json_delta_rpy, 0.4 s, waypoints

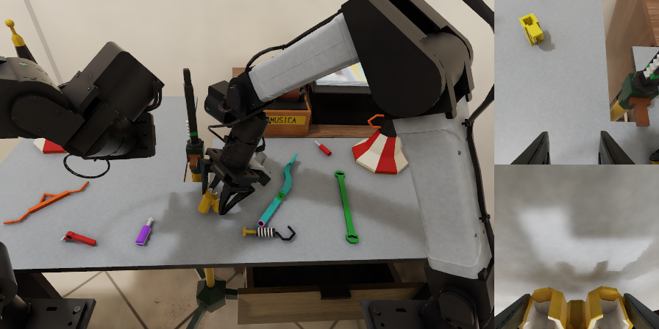R 239 34 16, -29 39 -88, -81 -58 1, 60. L 253 171 153, 78 6 -63, 8 -100 1, 34. Camera -166 -14 465, 75 -2 -66, -1 -100 3

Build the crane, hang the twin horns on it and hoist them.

{"right": {"position": {"x": -1.5, "y": -2.2, "z": -10.3}, "rotation": {"roll": -0.1, "pitch": 0.0, "yaw": 0.1}, "grip": 0.85}, "left": {"position": {"x": -0.2, "y": -0.2, "z": -0.3}, "rotation": {"roll": 0.0, "pitch": 0.1, "yaw": -0.1}, "grip": 0.35}}
